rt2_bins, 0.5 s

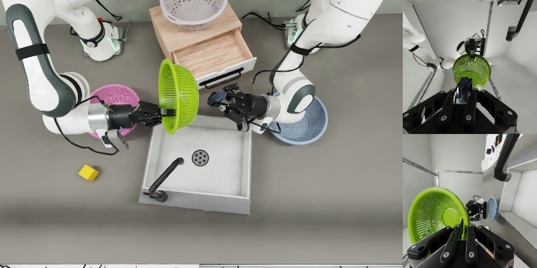R 540 -92 373, -7 100 -6, 5 -5 -100, 12. L 500 47 382, 8 -86 50, 100 10 1, 30. Camera 843 23 1026, -34 -3 -94, 1 100 -4

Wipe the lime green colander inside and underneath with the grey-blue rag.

0 128 128 128 128 128 128 255 105 131 97 169 110 112 255
